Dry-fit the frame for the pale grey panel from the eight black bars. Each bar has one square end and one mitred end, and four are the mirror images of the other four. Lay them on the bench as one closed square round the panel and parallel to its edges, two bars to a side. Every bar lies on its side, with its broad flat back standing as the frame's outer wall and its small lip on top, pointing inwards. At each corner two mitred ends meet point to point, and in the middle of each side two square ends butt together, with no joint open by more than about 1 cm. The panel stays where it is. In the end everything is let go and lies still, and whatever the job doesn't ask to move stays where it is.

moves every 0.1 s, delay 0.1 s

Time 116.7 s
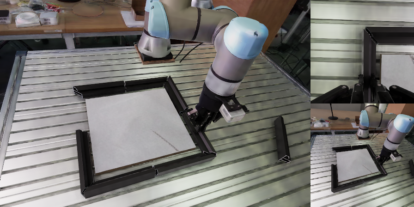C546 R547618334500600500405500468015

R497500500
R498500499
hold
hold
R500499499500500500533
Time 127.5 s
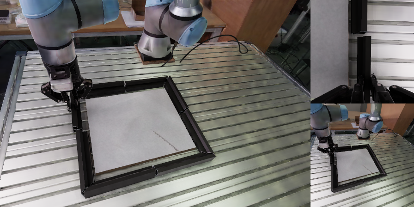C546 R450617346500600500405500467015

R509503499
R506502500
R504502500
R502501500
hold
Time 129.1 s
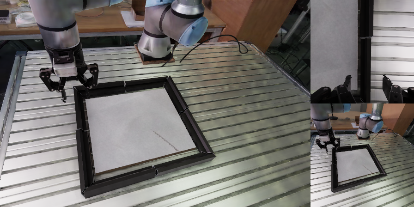C546 R455603346500600500405500468057

R554409519
R560410521
R563411522
R564411523
R565412523
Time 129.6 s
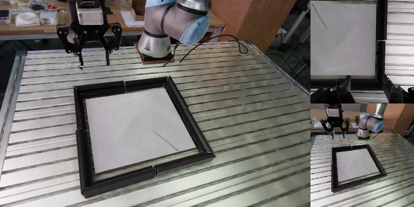C546 R471576352500600500405500468058

R560418522
R555425521
R544440517
R535452514
R523468509
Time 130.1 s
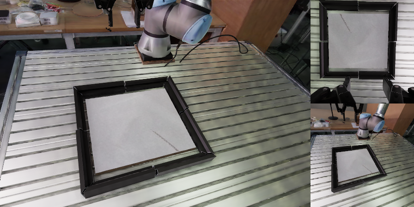C546 R488553358500600500405500468058

R514480505
R507489503
R503494501
R502497501
hold
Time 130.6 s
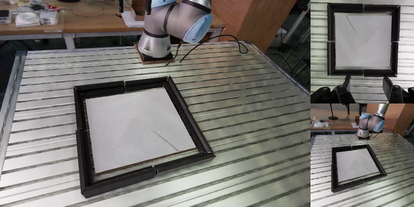C546 R493547360500600500405500468058

hold
hold
hold
hold
hold
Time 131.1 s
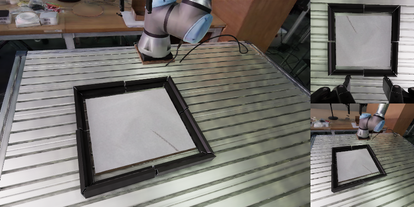C546 R493546360500600500405500468058

hold
hold
hold
hold
hold
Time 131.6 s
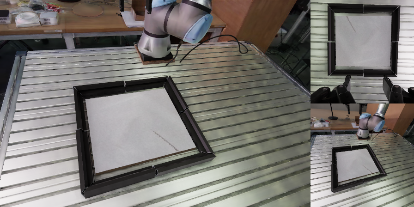C546 R493546360500600500405500468058

hold
hold
hold
hold
hold
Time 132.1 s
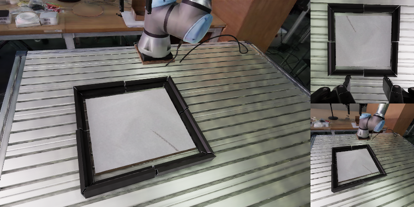C546 R493547360500600500405500468058

done
